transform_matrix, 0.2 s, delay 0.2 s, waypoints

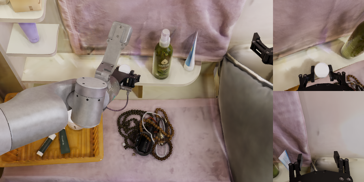R 570 -228 329, 96 12 -26, 13 -99 0, 71. L 596 96 144, 70 -22 -68, -29 -96 1, 31. Camera 120 56 894, 49 1 -87, 2 -100 0
right matrix: 0.254 0.129 0.959 0.570 0.037 -0.992 0.123 -0.228 0.967 0.004 -0.256 0.329; gripper: 0.071
left matrix: 0.649 -0.292 0.703 0.596 -0.194 -0.956 -0.219 0.096 0.736 0.006 -0.677 0.144; gripper: 0.031

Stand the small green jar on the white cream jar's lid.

left matrix: 0.647 -0.289 0.706 0.552 -0.192 -0.957 -0.215 0.167 0.738 0.004 -0.675 0.131; gripper: 0.000
